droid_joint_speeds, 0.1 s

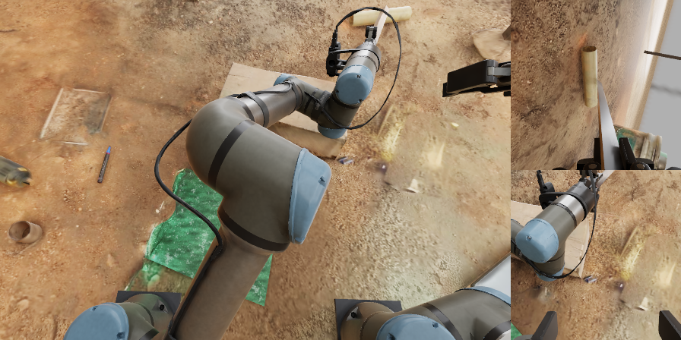R joints -72 -55 -110 -79 83 14, 378 -329 500, 48 1 -88, 3 -100 0, 88. L joints -122 -146 -68 13 97 -107, 765 -314 256, 87 -36 -35, 40 9 91, 17. Camera 82 -8 834, 42 3 -91, 3 -100 -2

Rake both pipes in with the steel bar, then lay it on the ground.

[0.00, 0.00, 0.00, 0.00, 0.00, 0.00, 0.00, -0.02, 0.07, 0.00, -0.04, 0.05, 0.04, 1.00]
